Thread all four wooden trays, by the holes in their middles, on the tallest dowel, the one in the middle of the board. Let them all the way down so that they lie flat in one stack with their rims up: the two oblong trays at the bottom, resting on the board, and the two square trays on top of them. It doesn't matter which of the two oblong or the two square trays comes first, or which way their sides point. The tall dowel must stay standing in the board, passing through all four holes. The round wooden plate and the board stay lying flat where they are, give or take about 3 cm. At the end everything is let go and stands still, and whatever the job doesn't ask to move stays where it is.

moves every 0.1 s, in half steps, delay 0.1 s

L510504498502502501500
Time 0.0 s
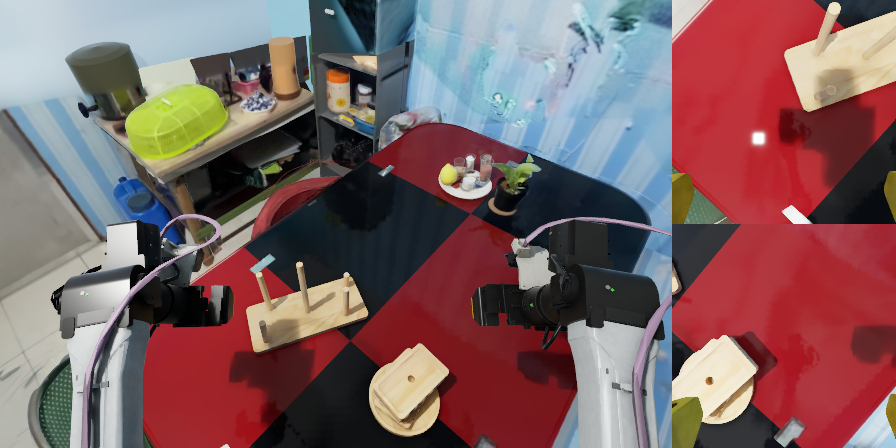C546 R567640329501589546600501496094 L429636334501588547600499501094

L517510497501504503500
L541520493505510503500
L557520492510514503500
L571522492515518501500
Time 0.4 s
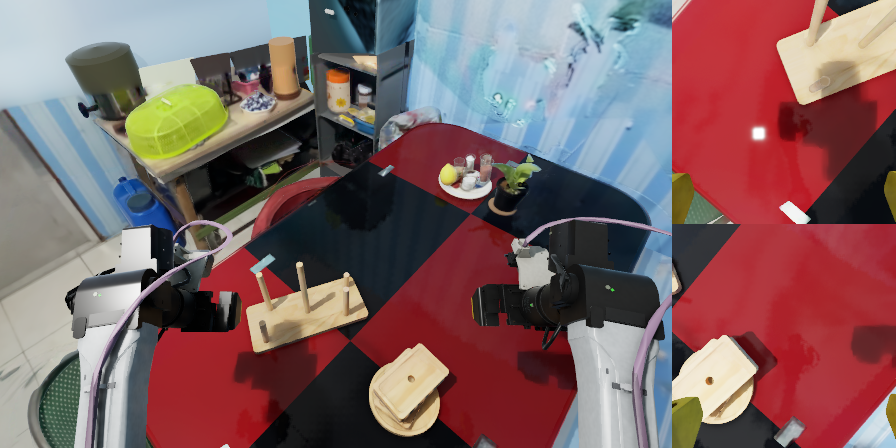C546 R567640329501589546600501496094 L433640332502590545600499496094

L572520498519518498500
L568520502519516498500
L569520505519514498500
L572520507521514497500
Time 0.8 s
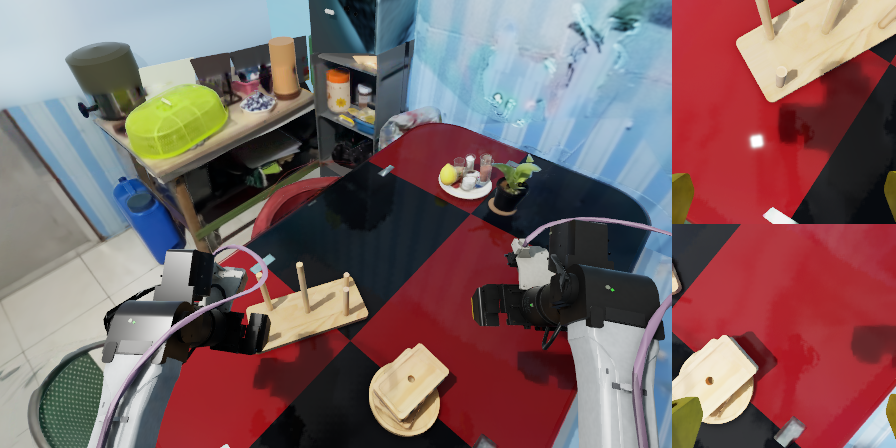C546 R567640329501589546600501496094 L446647329508588546598500482094

L575522506521514495500
L573522505521514495500
L574520508521514493500
L576522508521514493500
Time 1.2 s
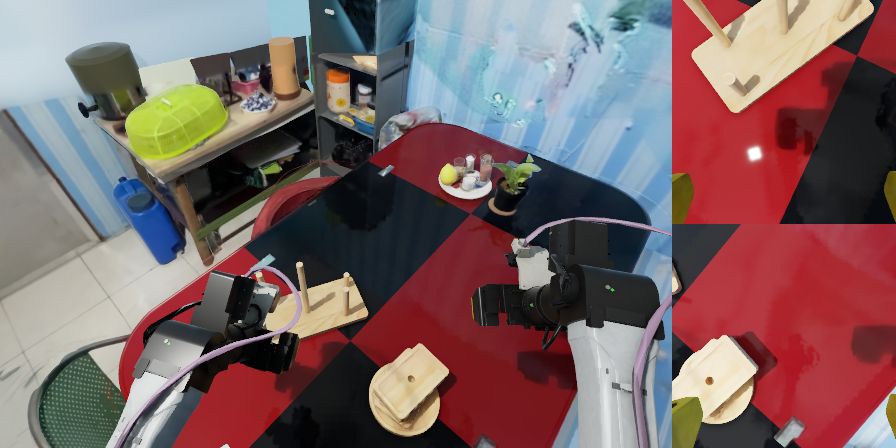C546 R567640329501589546600501496094 L459654326515586548595500470094

L578522509520514492500
L580520510521514490500
L580518510521514490500
L581518508521514488500
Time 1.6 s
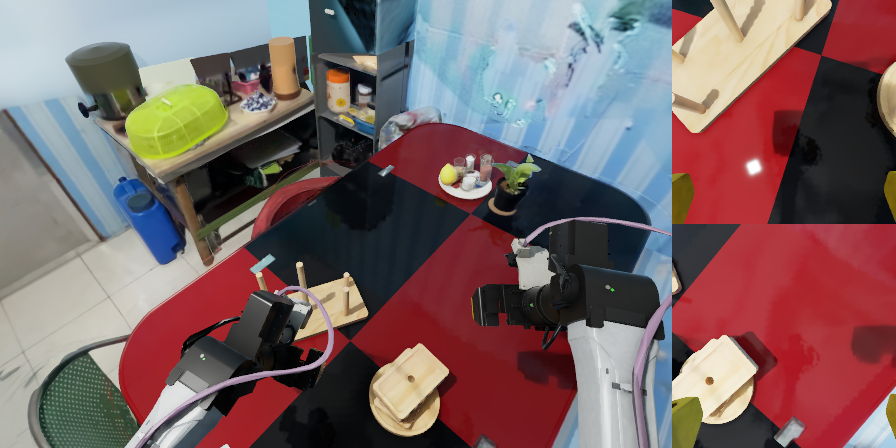C546 R567640329501589546600501496094 L471661324522584549591501458094

L583518508520514487500
L585518508520514487500
L587520509520516486500
L589522510520516483500
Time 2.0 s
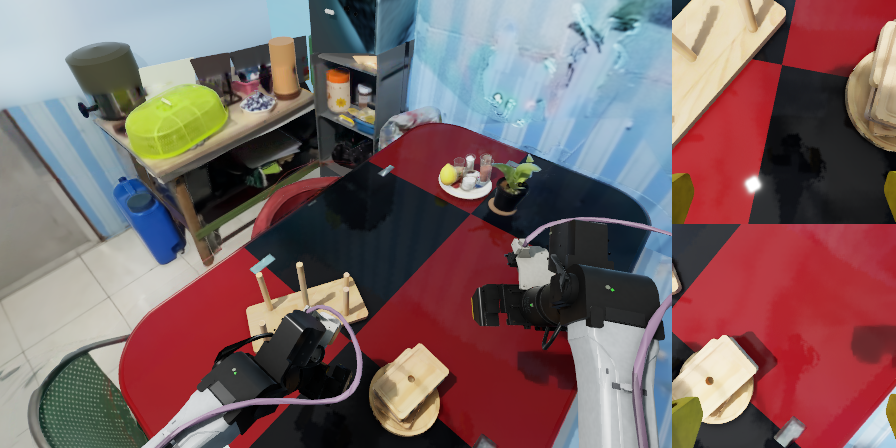C546 R567640329501589546600501496094 L483668322530581550585501447094

L589522508520516481500
L594518508521516479500
L597516507521516479500
L597516507520516478500
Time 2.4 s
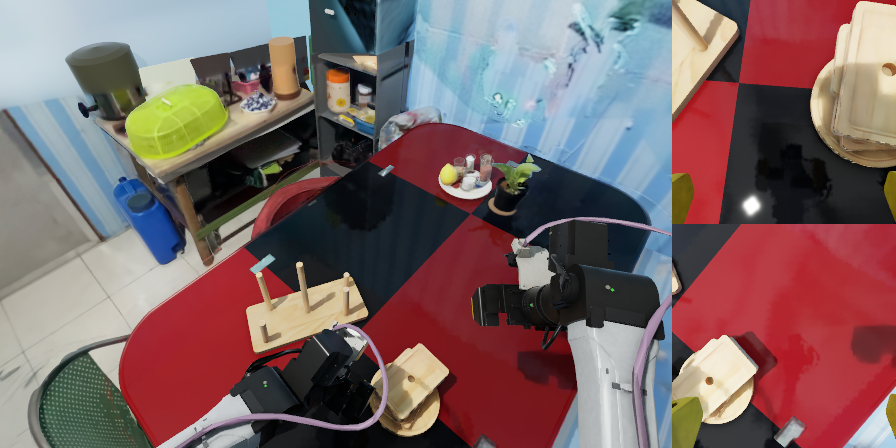C546 R567640329501589546600501496094 L495675319539577550578501438094

L598514508520516477500
L599512507519516476500
L595508507519516476500
L569494509517510479500
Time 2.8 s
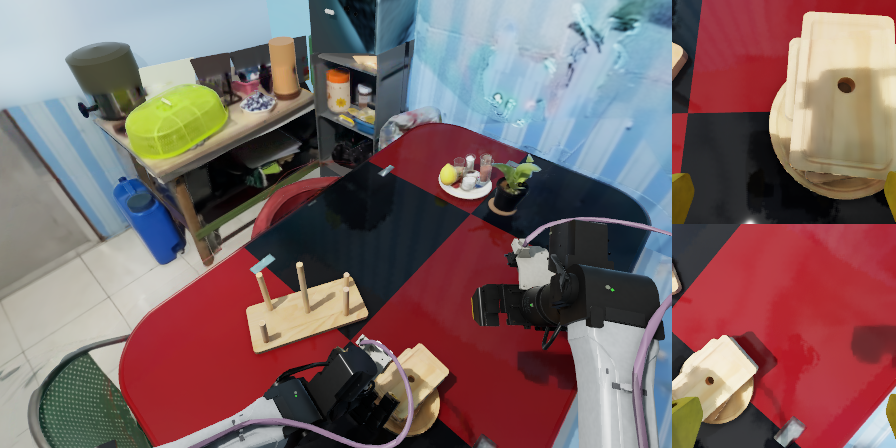C546 R567640329501589546600501496094 L508682318548573549571500430094

L560490509515510478500
L555490505514510480500
L556498503513510482500
L549502500512510486500
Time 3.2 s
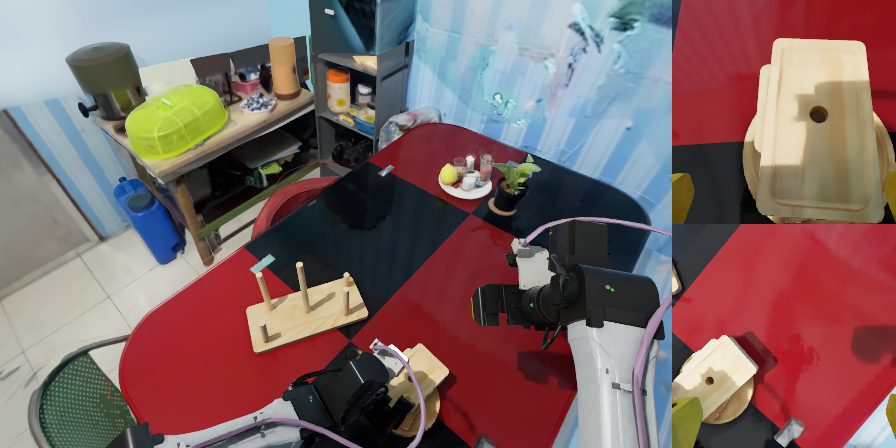C546 R567640329501589546600501496094 L516684318555567550568498427094

L542500501512508486500
L535496502512508486500
L530496502512506486500
L524496501508506488500
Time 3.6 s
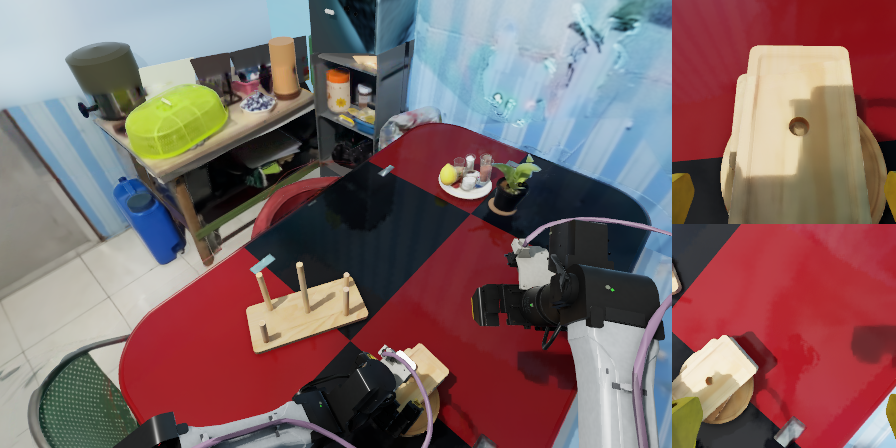C546 R567640329501589546600501496094 L520687317559564549566498425094

L521496499507506490500
L518496500506504492500
L516498499506504492500
L515502496504504495500
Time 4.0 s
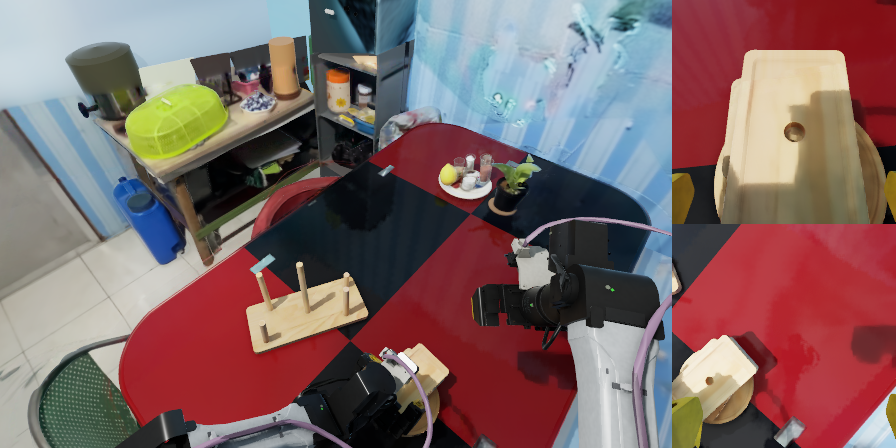C546 R567640329501589546600501496094 L521688317561562550565497424094

L513502495504504495500
L513498497504504495500
L512496499504504495500
L511494501504504495500
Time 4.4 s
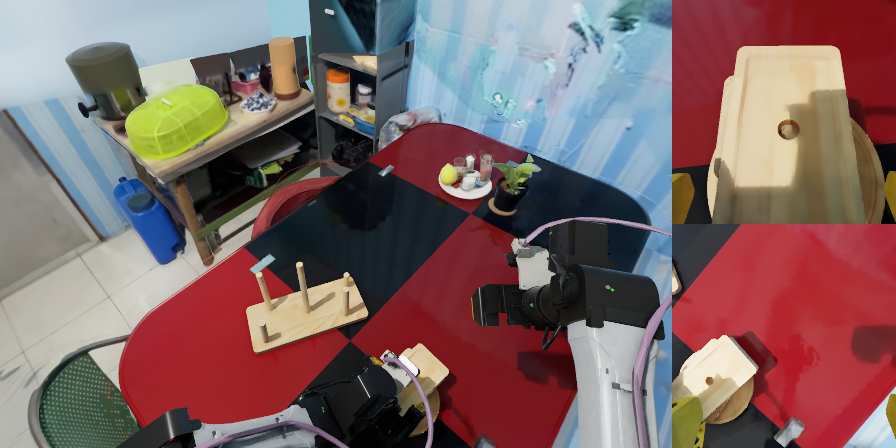C546 R567640329501589546600501496094 L522689317561562549564497423094

L511494501504504495500
L511494501504502495500
L508496502
L504498500
